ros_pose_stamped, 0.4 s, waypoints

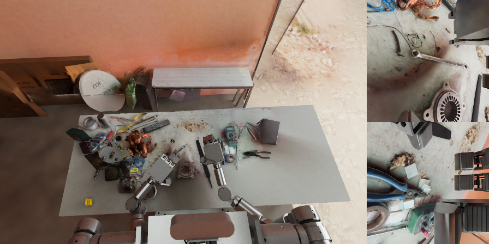R 487 -133 82, 40 -7 -91, -86 30 -40, 43, tips -59 -64 138, -68 -114 135, -45 -132 134, -6 -90 64. L 370 113 97, 12 -14 -98, 95 -28 16, 113, tips -61 54 145, -87 180 129, -67 208 124, -11 105 32. Camera 32 41 1298, 47 -1 -88, -5 -100 -1
right_pose: {position: {x: 0.4865, y: -0.1327, z: 0.0815}, orientation: {x: -0.571, y: 0.794, z: -0.150, w: 0.145}}
right_gripper: {position: 0.0434}
right_thumb: {thumb_x: -0.0593, thumb_y: -0.0639, thumb_z: 0.1384}
right_index: {index_x: -0.0685, index_y: -0.1140, index_z: 0.1350}
right_middle: {middle_x: -0.0446, middle_y: -0.1319, middle_z: 0.1339}
right_ring: {ring_x: -0.0056, ring_y: -0.0902, ring_z: 0.0641}
left_pose: {position: {x: 0.3704, y: 0.1128, z: 0.0975}, orientation: {x: 0.801, y: 0.592, z: 0.008, w: 0.092}}
left_gripper: {position: 0.1127}
left_thumb: {thumb_x: -0.0608, thumb_y: 0.0544, thumb_z: 0.1447}
left_index: {index_x: -0.0874, index_y: 0.1799, index_z: 0.1291}
left_middle: {middle_x: -0.0667, middle_y: 0.2078, middle_z: 0.1243}
left_ring: {ring_x: -0.0111, ring_y: 0.1050, ring_z: 0.0325}

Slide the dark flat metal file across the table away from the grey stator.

right_pose: {position: {x: 0.4902, y: -0.1188, z: 0.0711}, orientation: {x: -0.605, y: 0.773, z: -0.159, w: 0.111}}
right_gripper: {position: 0.0454}
right_thumb: {thumb_x: -0.0594, thumb_y: -0.0643, thumb_z: 0.1382}
right_index: {index_x: -0.0682, index_y: -0.1135, index_z: 0.1348}
right_middle: {middle_x: -0.0442, middle_y: -0.1311, middle_z: 0.1334}
right_ring: {ring_x: -0.0057, ring_y: -0.0902, ring_z: 0.0639}
left_pose: {position: {x: 0.3717, y: 0.1033, z: 0.0883}, orientation: {x: 0.780, y: 0.618, z: -0.025, w: 0.092}}
left_gripper: {position: 0.1139}
left_thumb: {thumb_x: -0.0605, thumb_y: 0.0546, thumb_z: 0.1445}
left_index: {index_x: -0.0877, index_y: 0.1804, index_z: 0.1290}
left_middle: {middle_x: -0.0669, middle_y: 0.2082, middle_z: 0.1241}
left_ring: {ring_x: -0.0111, ring_y: 0.1050, ring_z: 0.0323}
